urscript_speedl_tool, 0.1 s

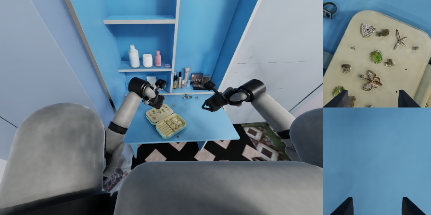R 246 449 449, -36 82 45, 78 0 62, 34. L -16 449 464, 29 82 48, 85 0 -52, 34. Base. Camera 563, 0 72 70, 100 0 0

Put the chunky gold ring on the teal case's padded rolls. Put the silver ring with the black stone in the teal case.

speedl(in_tool([0.000, 0.000, 0.000, 0.00, 0.00, 0.00]), a=5) # right
rq_move(156) # right
speedl(in_tool([0.000, 0.000, 0.000, 0.00, 0.00, 0.00]), a=5) # left
rq_move(159) # left
set_base([0.050, 0.004, 0.00])
